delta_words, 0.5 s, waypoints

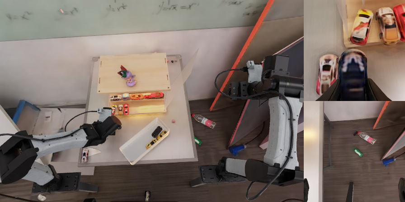R 371 635 387, -2 88 48, 100 0 4, 98. L -220 890 350, -4 76 65, 100 6 0, 29. Camera 956, 1 88 47, 100 -1 0

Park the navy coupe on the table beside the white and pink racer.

R right 0 open 1 L left 94 down 25 away 18 tipaway 2 cw 1 tipright 2 close 10
